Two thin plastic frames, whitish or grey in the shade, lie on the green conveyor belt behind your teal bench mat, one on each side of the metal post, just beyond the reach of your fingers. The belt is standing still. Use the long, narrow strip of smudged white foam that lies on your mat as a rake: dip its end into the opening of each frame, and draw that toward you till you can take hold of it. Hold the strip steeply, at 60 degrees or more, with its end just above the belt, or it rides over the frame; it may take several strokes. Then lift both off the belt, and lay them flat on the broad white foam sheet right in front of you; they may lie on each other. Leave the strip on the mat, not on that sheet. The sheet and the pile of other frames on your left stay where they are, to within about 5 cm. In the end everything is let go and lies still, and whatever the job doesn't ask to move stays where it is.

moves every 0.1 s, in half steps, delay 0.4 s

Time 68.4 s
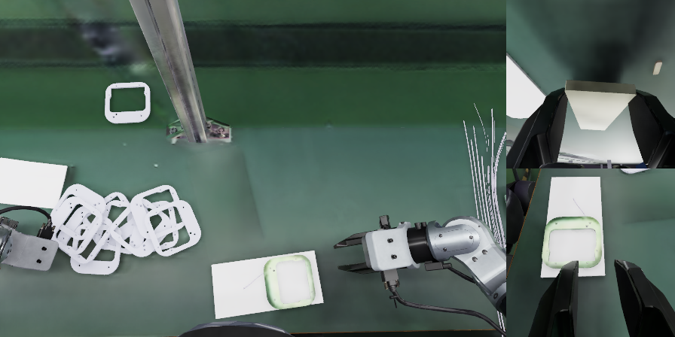C574 R534654257423563489487502599025e578599225 L391674264454588510475498403045e418625214

L502516498
L500512498
L500512498
L500514498
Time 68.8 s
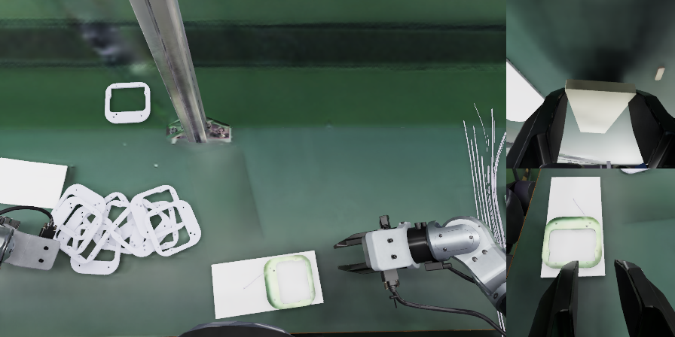C574 R534654257423563489487502599025e578599225 L391676265455589510475498403045e418625214

L500516498
L500516498
L500514498
L502514498
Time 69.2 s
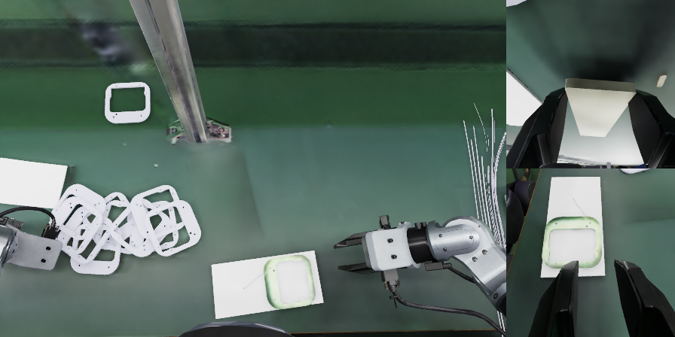C574 R534654257423563489487502599025e578599225 L392678264455589510475498403045e419626214

L502516498
L502518496
L502522494
L500500500500500500490
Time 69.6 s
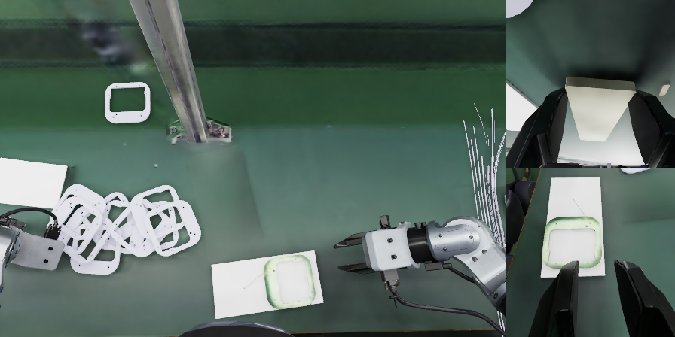C574 R534654257423563489487502599025e578599225 L391679265455589510475498403045e419627215

L500500500
hold
hold
hold
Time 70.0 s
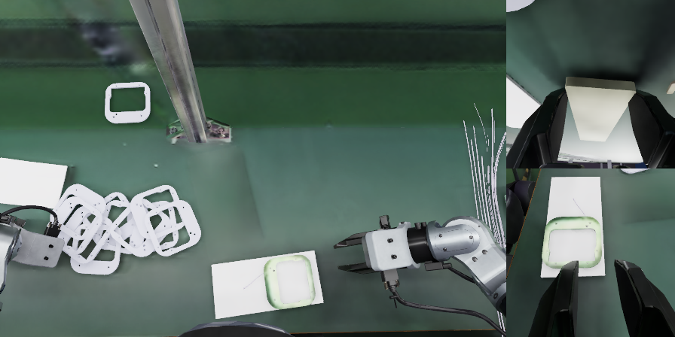C574 R534654257423563489487502599025e578599225 L391679266453588511475499403045e419627215

L502502500500500500520
L502500500500500500520
L500498500500500500517
hold
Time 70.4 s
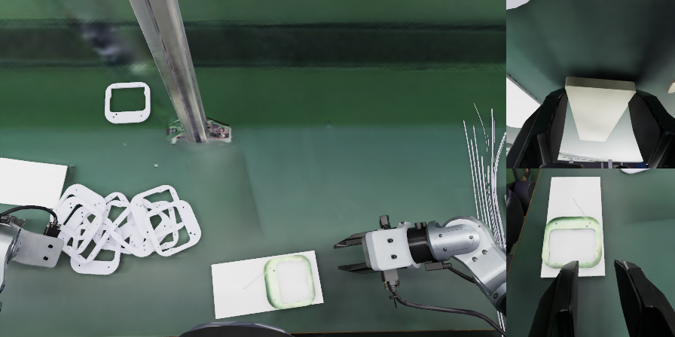C574 R534654257423563489487502599025e578599225 L391679266453588511475499403045e419627215

L500480498
L500462500
L502426504
L503400508
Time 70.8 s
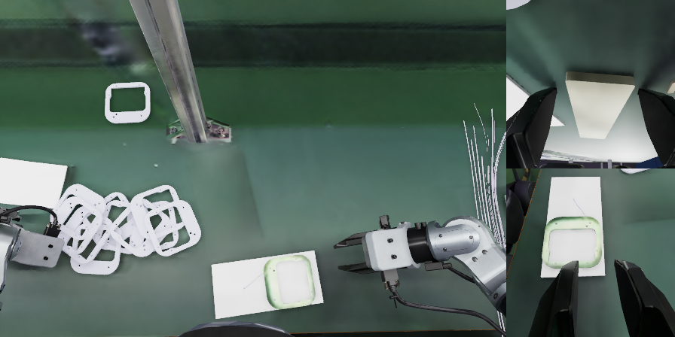C574 R534654257423563489487502599025e578599225 L391679266453588511475499403064e419627215

L505424510
L507460515506502498500
L503486508
L502494504
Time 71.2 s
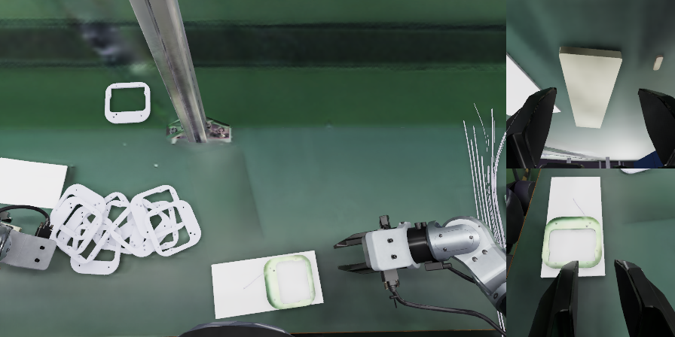C574 R534654257423563489487502599025e578599225 L390672264452588508476496403064e418624214

L502494504
L502496502
hold
hold
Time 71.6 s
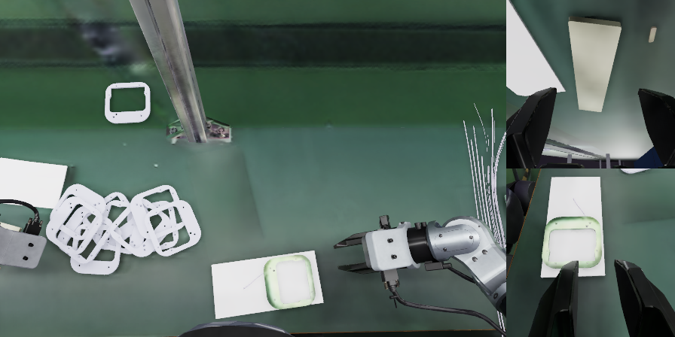C574 R534654257423563489487502599025e578599225 L390665265453588510476498403064e418620214

hold
hold
L499498508506496496500e500504500
L498494526525488492500e502514500
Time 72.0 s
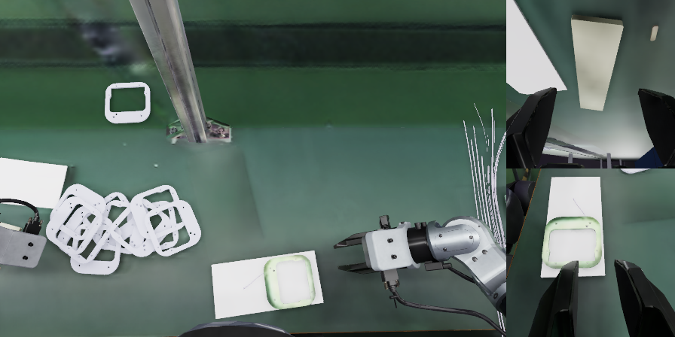C574 R534654257423563489487502599025e578599225 L391665266453588511475499403064e418620214

L497486550547476481500e504532502
L491478570568464471500e506548506
L486464587585454464500e511558517
L482458591591446456500e516562527
L482456591594442450500e523564540
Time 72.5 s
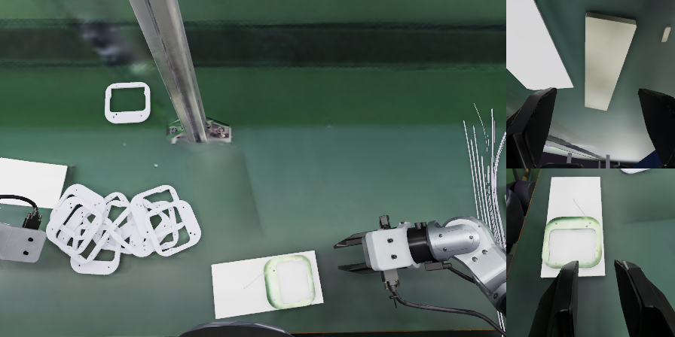C574 R534654257423563489487502599025e578599225 L391664270457588520481512403064e418624215

L482460585590442444500e531560550
L487468577580446443500e534552557
L491478568566452444500e536540561
L500488558552460449500e536528557
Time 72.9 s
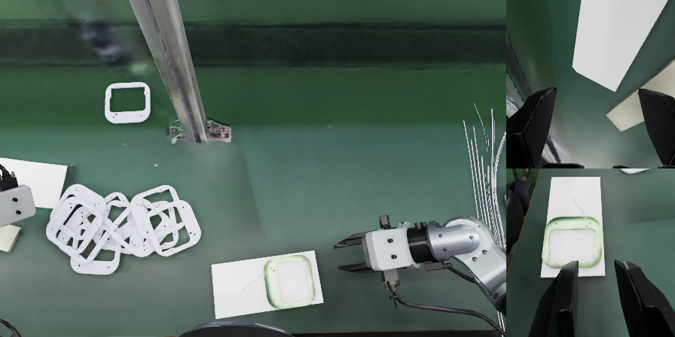C574 R534654257423563489487502599025e578599225 L390657287468577556519563424064e421634219

L505494544537470460500e531520546
L506496528522480475500e520510529
L505498514509492491500e509504515
L503496508
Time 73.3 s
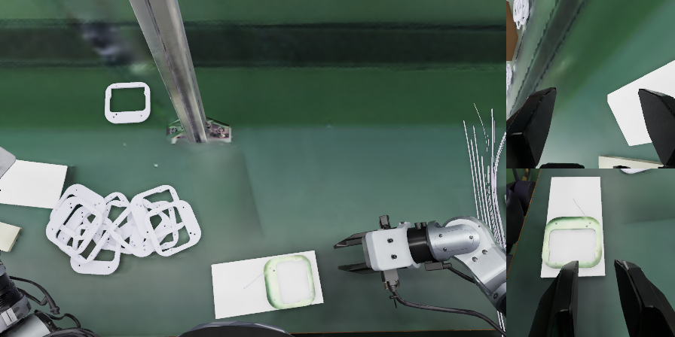C574 R534654257423563489487502599025e578599225 L389653299472559576557574464064e427642228

L505496508
L507494509
L507494509
L507492509
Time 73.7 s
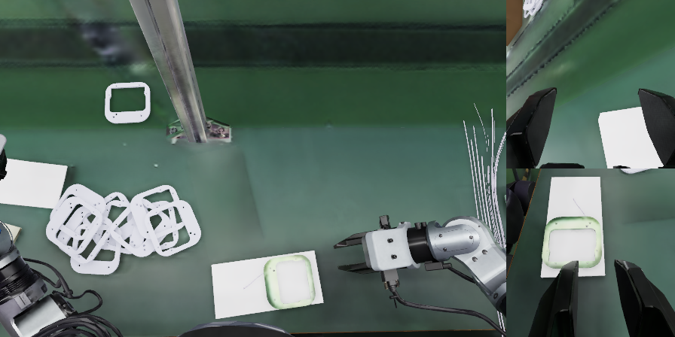C574 R534654257423563489487502599025e578599225 L389653303471554579572567481064e430644233

L508494507
L506496506
L504498504
hold
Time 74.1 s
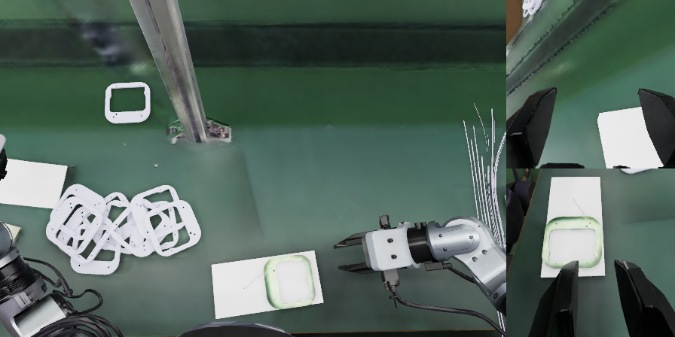C574 R534654257423563489487502599025e578599225 L389653304471554579572567481064e430644233

hold
hold
L502506506505496492500e506504506
L510524523514486475500e518508523
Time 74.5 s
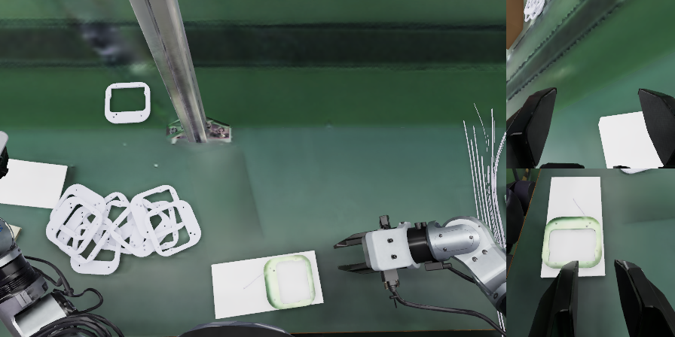C574 R534654257423563489487502599025e578599225 L390652305471553580571568481064e430644234

L529548548522474449500e539512545
L559572570521466427500e556508566
L600588585514466417500e571498577
L638594584500472418500e579488576
L663584574487482427500e577480568
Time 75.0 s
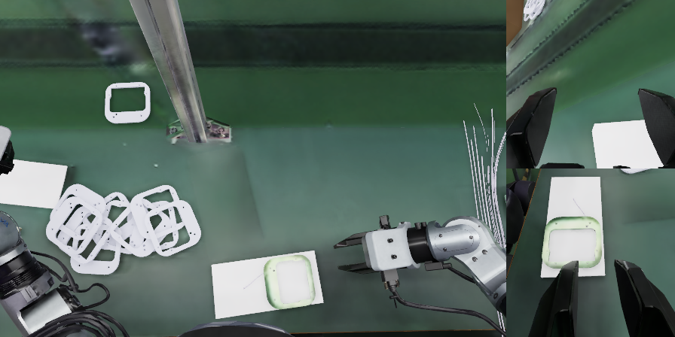C574 R534654257423563489487502599025e578599225 L392654308472551581577562487064e433645237

L657562555482492443500e564474553
L614540532484498465500e542480533
L559520512489500483500e519490515
L524506506496502494500
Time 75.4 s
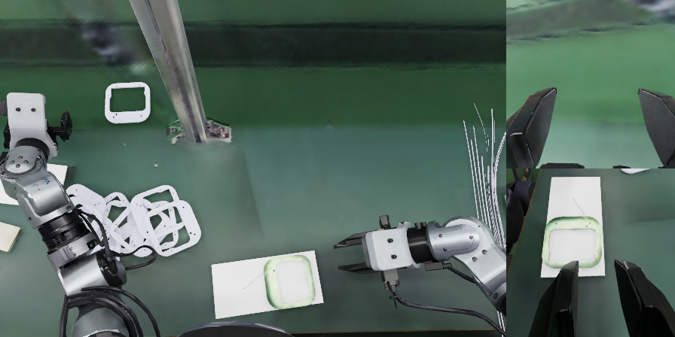C574 R534654257423563489487502599025e578599225 L416669325485557581599515508064e446644250

L514498505
L512492507
L510492507
L510492507
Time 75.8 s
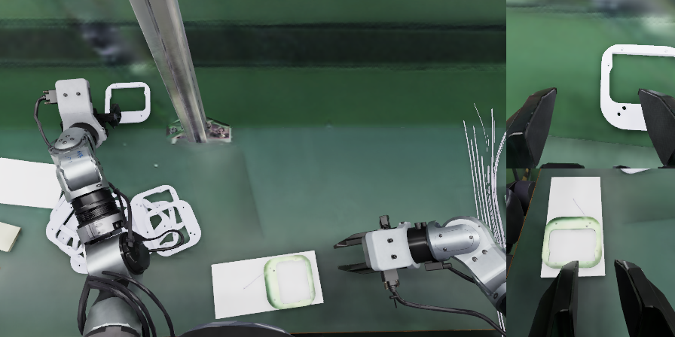C574 R534654257423563489487502599025e578599225 L429675328492565576599500510064e453642255

L508492507
L506494504
L504496502
hold
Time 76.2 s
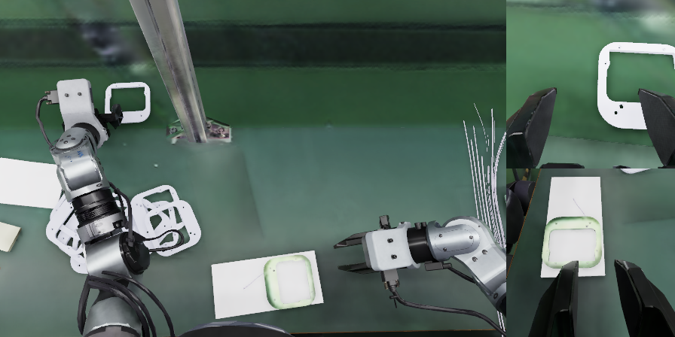C574 R534654257423563489487502599025e578599225 L429675328493565575600500510064e453642255

hold
hold
hold
L500504502500500500471
